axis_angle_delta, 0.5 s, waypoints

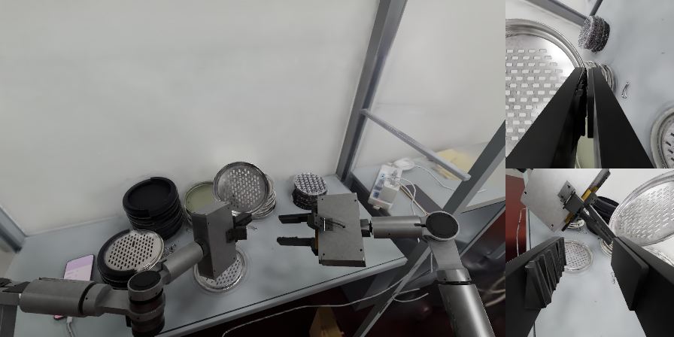R 604 -70 187, 24 91 -35, 95 -14 29, 43. L 670 25 151, 78 -51 -37, -47 -8 -88, 2. Base. Camera 252 2 643, 79 0 -62, 0 -100 0

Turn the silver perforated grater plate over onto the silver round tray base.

right position: 1.3 0.3 1.4; rotation: 0.74 0.67 -0.07 11.5; gripper: 4.4
left position: -1.5 1.1 -0.8; rotation: 0.22 -0.88 -0.42 11.9; gripper: 0.0
base: 0.0 0.0 0.0
